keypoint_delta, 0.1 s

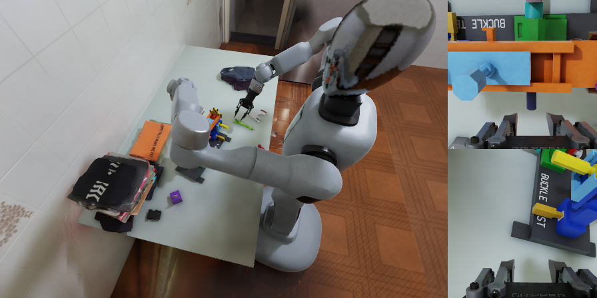R 84 923 860, -46 80 -37, -87 -34 35, 39. L -188 822 677, -10 98 15, -49 8 -87, 34. Camera 1041, 0 82 57, 100 0 0

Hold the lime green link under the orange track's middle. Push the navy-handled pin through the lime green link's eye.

R496501508524513512510509495 L500500500501500503497501495
